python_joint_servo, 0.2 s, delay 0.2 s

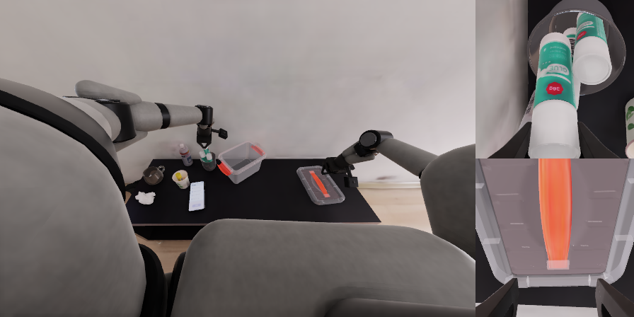R joints -24 63 -22 -97 -108 -68 -7, 484 -370 109, 21 3 -98, -11 99 0, 48. L joints -69 34 -75 -74 -4 42 -60, 589 252 173, 13 20 -97, -98 -14 -16, 27. Torso joints 280. Base. Camera 61 60 623, 70 2 -72, 4 -100 0
right.servo_j([-0.411, 1.095, -0.383, -1.688, -1.893, -1.194, -0.129])
right.gripper.move(0.048)
left.servo_j([-1.197, 0.599, -1.312, -1.286, -0.069, 0.729, -1.041])
left.gripper.move(0.027)
torso.move(0.280)
base.move(0.000, 0.000, 0.000)

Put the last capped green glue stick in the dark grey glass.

right.gripper.move(0.049)
left.servo_j([-1.132, 0.306, -1.242, -0.864, -0.266, 0.610, -1.243])
left.gripper.move(0.000)
